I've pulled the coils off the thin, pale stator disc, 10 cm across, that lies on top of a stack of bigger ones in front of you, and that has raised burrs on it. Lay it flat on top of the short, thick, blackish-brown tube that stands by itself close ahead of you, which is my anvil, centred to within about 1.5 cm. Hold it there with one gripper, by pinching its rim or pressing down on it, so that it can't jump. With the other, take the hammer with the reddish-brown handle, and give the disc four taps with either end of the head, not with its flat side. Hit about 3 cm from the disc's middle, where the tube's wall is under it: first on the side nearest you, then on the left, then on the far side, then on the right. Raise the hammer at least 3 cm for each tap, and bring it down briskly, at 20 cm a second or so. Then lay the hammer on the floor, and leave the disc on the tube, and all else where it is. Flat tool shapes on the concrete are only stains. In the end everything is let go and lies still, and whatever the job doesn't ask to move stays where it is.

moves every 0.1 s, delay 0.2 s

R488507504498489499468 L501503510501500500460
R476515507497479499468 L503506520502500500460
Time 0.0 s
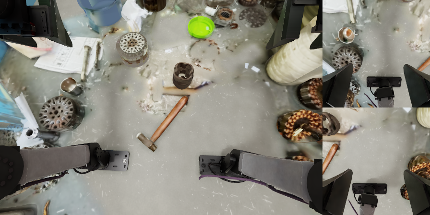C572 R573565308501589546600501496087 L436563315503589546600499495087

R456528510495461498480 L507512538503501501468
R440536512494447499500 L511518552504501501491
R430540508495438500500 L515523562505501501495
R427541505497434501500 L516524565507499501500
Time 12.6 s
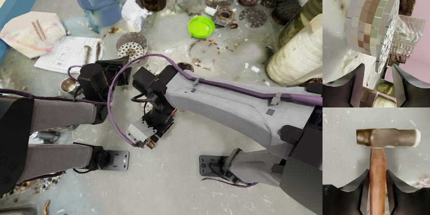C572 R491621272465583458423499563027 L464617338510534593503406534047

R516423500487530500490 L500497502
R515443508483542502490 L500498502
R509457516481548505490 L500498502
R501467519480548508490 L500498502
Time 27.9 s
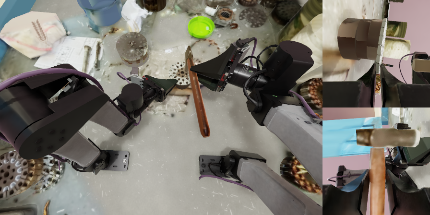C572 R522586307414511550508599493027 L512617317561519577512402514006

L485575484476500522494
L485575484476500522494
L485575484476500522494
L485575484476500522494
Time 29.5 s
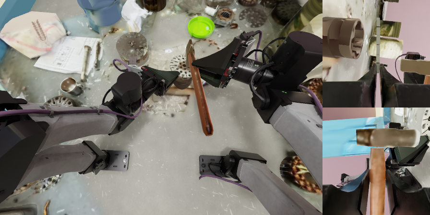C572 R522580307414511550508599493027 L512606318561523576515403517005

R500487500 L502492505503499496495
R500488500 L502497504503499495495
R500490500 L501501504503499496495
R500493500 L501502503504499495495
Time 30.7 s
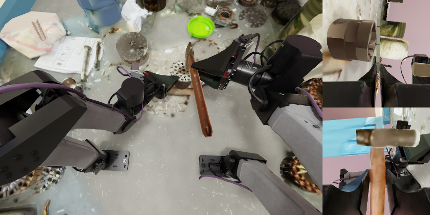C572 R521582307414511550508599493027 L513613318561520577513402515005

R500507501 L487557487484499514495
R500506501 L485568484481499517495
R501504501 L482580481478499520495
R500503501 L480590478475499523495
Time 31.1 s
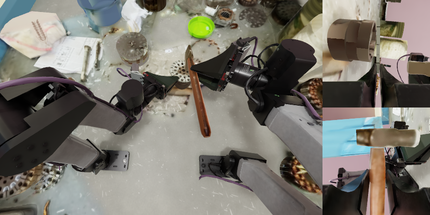C572 R522585307414511550508599493027 L513614318561518577511402513005

L480586478475500523495
L481577479476500522494
L481575479476500522494
L481575479476500522494
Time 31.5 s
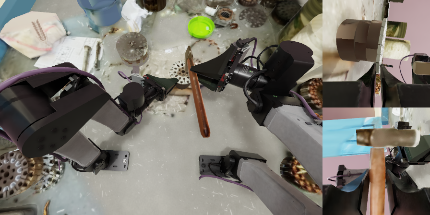C572 R522585307414511550509599494027 L512617317561519577512402514006

L481575479476499522494
L481575480476499522494
L481575480476499522494
L481575479476500522494
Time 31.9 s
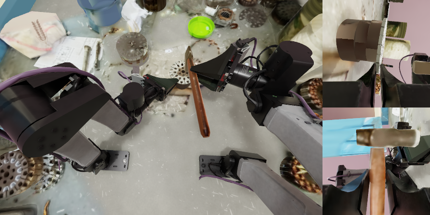C572 R522586307414511550509599494027 L512617317561519577512402514006

R502521502499501500490 L481575479476500522494
R504543503497502500490 L481575479476500522494
R503561503496501500490 L481575479476500522494
R503563503498501500490 L481575479476499522494
R503513504506501499490 L481575480476499522494
R504480506504506497490 L481575479476499522494
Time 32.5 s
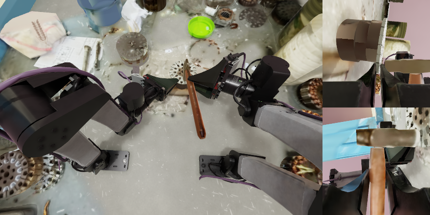C572 R521601305411511545506599489027 L512617317561519577512402514006

R495458517499505497490 L481575479476500522494
R484441524501497498490 L481575479476500522494
R479454530500494498490 L481575479476500522494
R478476525496494499490 L481575479476500522494
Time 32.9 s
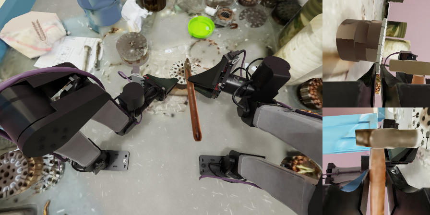C572 R520592308411509545508600497027 L512617317561519577512402514006

R488522516490498499490 L481575479476499522494
R495552512488501499490 L480575480476499522494
R499565510491503499490 L480575479476499522494
R500568506496503499490 L481575479476500522494
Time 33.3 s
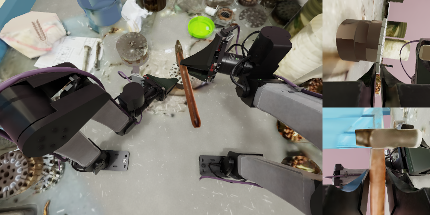C572 R515591314408510538509599494027 L512617317561519577512402514006

R499518505503502499490 L481575479476500522494
R500482506501505498490 L481575479476500522494
R509459517497511497490 L481575479476500522494
R517440526499513498490 L481575479476499522494
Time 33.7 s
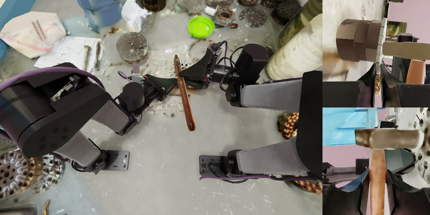C572 R514601313406509534508600495027 L512617317561519577512402514006

R520448531501511498490 L480575480476499522494
R522469531499511499490 L481575479476499522494
R514514520493508499490 L481575479476500522494
R507544511491506500490 L481575479476500522494
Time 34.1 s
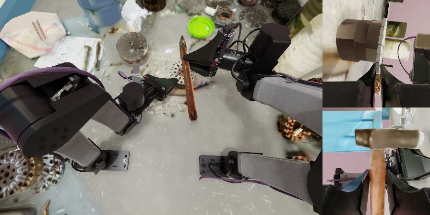C572 R519586320410508542509600500027 L512617317561519577512402514006

R503564509491504500490 L481575479476500522494
R503571507494504499490 L481575479476500522494
R503521506501503499490 L481575479476499522494
R503481508501506498490 L481575480476499522494
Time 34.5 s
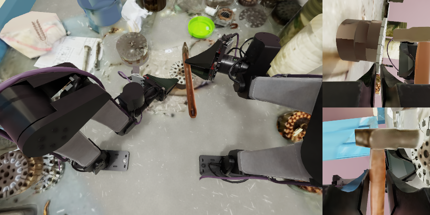C572 R520601321409510540507599491028 L512617317561519577512402514006

R513459501498513497490 L480575479476499522494
R523439493499516498490 L481575479476500522494
R526448488501515498490 L481575479476500522494
R524472487498514499490 L481575479476500522494
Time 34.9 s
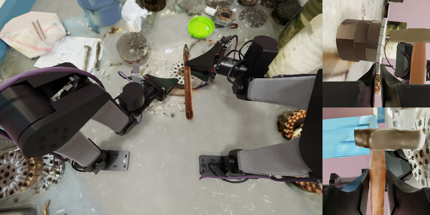C572 R522593320412509546508600495027 L512617317561519577512402514006

R514521494490509501490 L481575479476500522494
R507554499486506502490 L481575479476499522494
R504570503488504501490 L480575479476499522494
R503569506494504500490 L481575479476499522494
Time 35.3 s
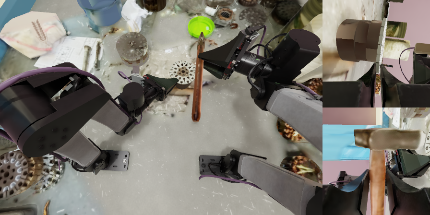C572 R528590316416509553508600495027 L512617317561519577512402514006

R503517506503504498490 L481575479476500522494
R504479507503506497490 L481575479476500522494
R506456512498509498490 L481575479476500522494
R505437513498507498490 L481575479476499522494
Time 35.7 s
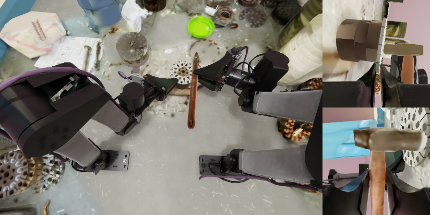C572 R527602315415510551506599492028 L512617317561519577512402514006

R508432518501508494490 L481575479476499522494
R509439518500511491490 L481575479476499522494
R518477523500518479490 L481575479476500522494
R526511530501523468490 L481575479476500522494
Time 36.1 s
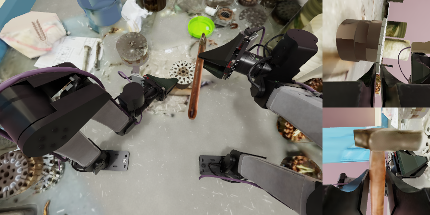C572 R529581320418509556511599500028 L512617317561519577512402514006

R538539530500524457490 L481575479476500522494
R546552526500522449490 L481575479476499522494
R554553516498515442490 L481575479476499522494
R559552508496509437490 L481575479476499522494
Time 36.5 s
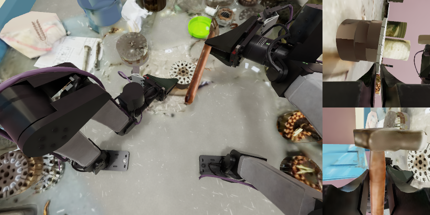C572 R537586328438531572542591497028 L512617317561519577512402514006

R564546495491501434490 L481575479476500522494
R567539484488495433490 L481575479476500522494
R567541477484489436490 L481575479476500522494
R566546473481486439490 L481575479476500522494
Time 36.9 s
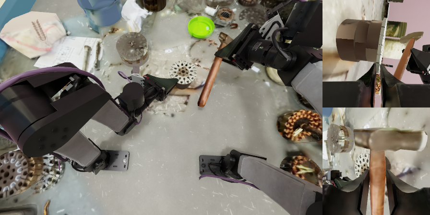C572 R554602329470563571584552489028 L512617317561519577512402514006

R549554477484488455490 L481575479476499522494
R533558483488492470490 L480575480476499522494
R520553486493495482490 L481575480476499522494
R513542494498497488490 L481575479476500522494
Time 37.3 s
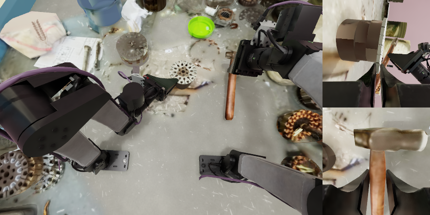C572 R567619322494582558599510495028 L512617317561519577512402514006

R511524504503498490490 L481575479476500522494
R510514510505499491490 L481575479476500522494
R510510511505499492490 L481575479476499522494
R510509510504500492490 L481575479476499522494
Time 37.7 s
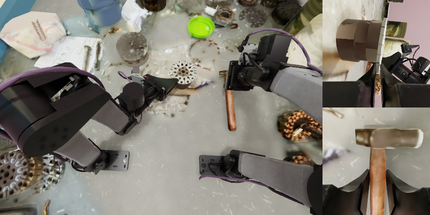C572 R568633318496585553600507497027 L512617317561519577512402514006

R510508509504500493490 L481575479476499522494
R509510507503500493490 L481575479476500522494
R509510504501500494490 L481575479476500522494
R509510504501500494490 L481575479476500522494
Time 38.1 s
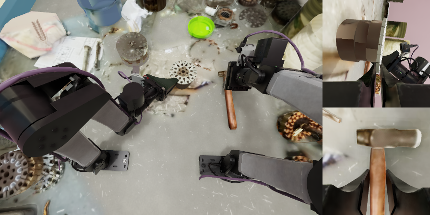C572 R568634319496583555600506498027 L512617317561519577512402514006

R508509504501500494490 L481575479476499522494
R509510504501500494490 L481575479476499522494
R508510504501500494490 L481575479476499522494
R508510504501500494490 L481575479476500522494
R509509504501500494490 L481575479476500522494
R509509504501500494490 L481575479476500522494
R507504503501500494533 L489540488488500511540
R505498502501500494533 L498504498500500500540
R504486500500500494529 L493499492499499500529
R503478490496500495500 L491484490
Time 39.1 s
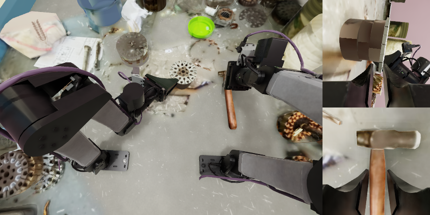C572 R569633322497581559600505498057 L511621316561524576515403518044

R504458486495501495500 L485476482498499500500
R505440483495501495500 L483468478496499501500
R505439479493501495500 L485465480494499503500
R504450472489501496500 L487478483490499507500
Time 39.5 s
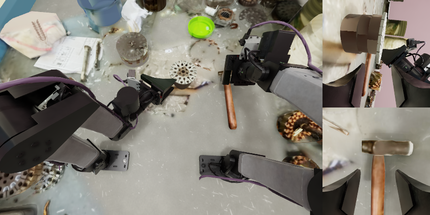C572 R568621325497577563600504499059 L508609312562514577510401511045

R503471467486502497500 L489501488485499510500
R502483465484502497500 L493512493484499512500
R503495467485502497500 L496518498485498510500
R504498472488502497500 L497516499488498508500
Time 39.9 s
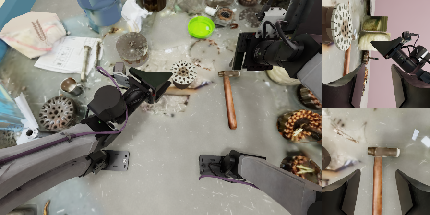C572 R568605325498576565600503500059 L505596307563513577508401509045

R504501475490502496500 L498513500491498506500
R505501478491502496500 L499506502494498504500
R505499480492502496500 L500500503496498502500
R505499481492501496500 L500497503497498501500
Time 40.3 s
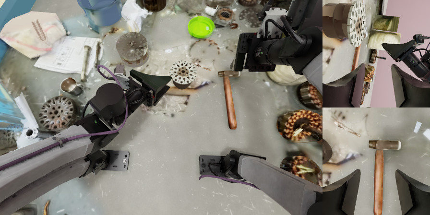C572 R568605322497579561600504500059 L504600306562522576515403517045

R505499481493502496500 L500496504497498500500
R505499482493501496500 L500496504497498500500
R506498482493501496500 L500496504497498500500
R506498482493501496500 L500496503497498500500
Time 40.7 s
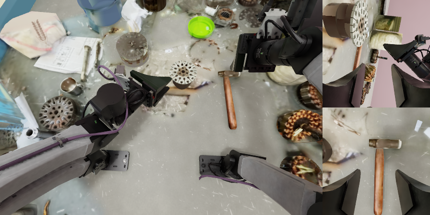C572 R568605322497579561600504500059 L504601306562523575515403517045

R505498482493502496500 L500496503497498501500
R505498483493501496500 L500497503
R505498483493502496500 L499498502
R505498483493502496500 L499499502
R505498483493502496500 L499499502
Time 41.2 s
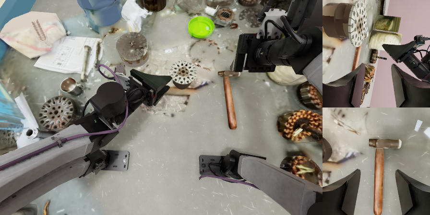C572 R568605322497579561600504500059 L505600307561523575515403518045

R506498483493502496500 L499498502
R505498483493502496500 L499498502
R505498483493502496500 L499498502
R506498483493502496500 L499498502
R506498483493502496500 L499498502
R505498483493502496500 L499498502
R506498483493502496500 L499498502
R505499483493502496500 L499498502
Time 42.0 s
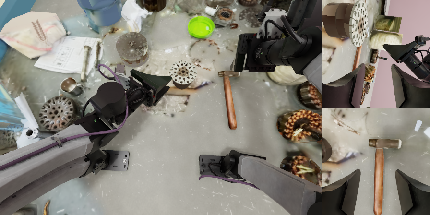C572 R568605322497579561600504500059 L504600307561524575515403518045

R505498483493502496500
R506498483493502496500
R506498483493502496500
R506498483493502496500
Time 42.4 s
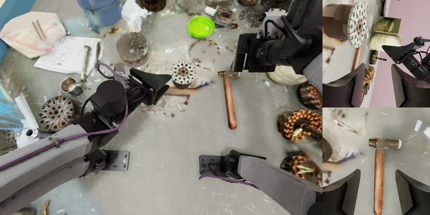C572 R568605322497579561600504500059 L504600307560525576515403519045

R505498483493502496500
R505499483493502496500
R505500483494501496500
R504501483494501497500
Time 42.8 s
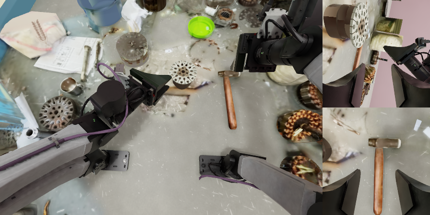C572 R568604322498580560600503499059 L504600307560526576516403520045

R504501484494501497500
R504502484493501497500
R503502484493501497500
R503502484493501497500
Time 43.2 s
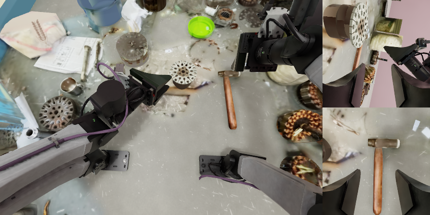C572 R568604322498579561600503499059 L504600307560525576516403520045

R504502484493501497500
R504502485494501497500
R503502485494501497500
R504502485494501497500
R504502485494501497500
R503502485494501497500
R503502485494501497500
R504502485494501497500
R504502485494501497500
R504502485494501497500
R503502485494501497500
R503502485494501497500
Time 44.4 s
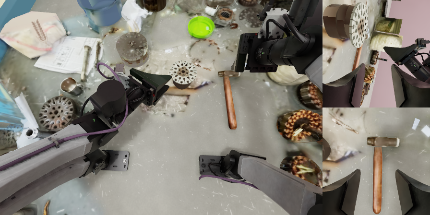C572 R569604321499580560600502499059 L504600307560525576516403520045

done
